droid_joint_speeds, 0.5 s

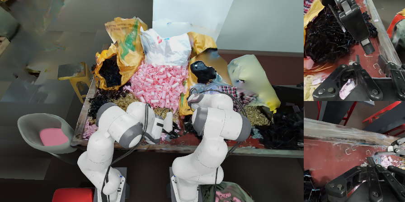R joints -10 9 -9 -144 21 113 -37, 300 -272 94, -45 49 -75, 10 86 50, 0. L joints -41 21 -6 -136 -117 136 -23, 304 -240 92, -7 -86 -51, -100 8 0, 43. Camera -143 2 1241, 54 -2 -84, -1 -100 2

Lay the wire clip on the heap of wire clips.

[0.00, 0.00, 0.00, 0.00, 0.00, 0.00, 0.00, 1.00, -0.01, 0.02, -0.02, 0.02, -0.03, 0.02, 0.01, 0.51]
